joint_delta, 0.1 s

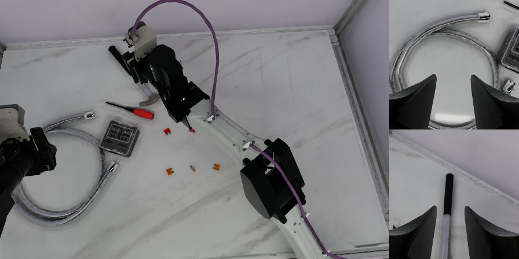R joints 34 146 123 13 -1 -1, 593 109 141, 80 58 -17, 59 -81 1, 40. L joints 4 72 50 -18 1 1, 350 331 139, 76 4 -65, 5 -100 0, 49. Camera 142 -10 763, 34 -4 -94, -8 -100 1

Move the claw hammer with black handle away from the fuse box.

R510558547443518511500 L501497482504515515501
